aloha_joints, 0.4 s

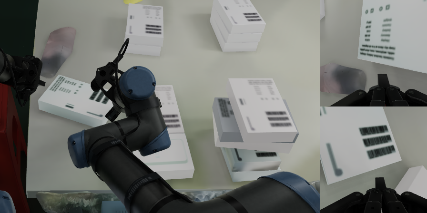R joints -68 -137 -66 -31 82 -33, 902 -78 51, 59 8 -81, 65 -63 42, 0. L joints -81 -155 -35 -49 59 111, 1005 151 45, 52 -44 -74, -74 21 -64, 1. Camera 6 0 924, 71 -15 -69, -11 -99 11
[-1.412, -2.702, -0.611, -0.853, 1.029, 1.938, 0.01, -1.181, -2.397, -1.161, -0.539, 1.423, -0.581, 0.00]

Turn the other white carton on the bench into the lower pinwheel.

[-1.419, -2.702, -0.634, -0.829, 1.033, 1.934, 0.00, -1.177, -2.417, -1.154, -0.529, 1.420, -0.577, 0.00]
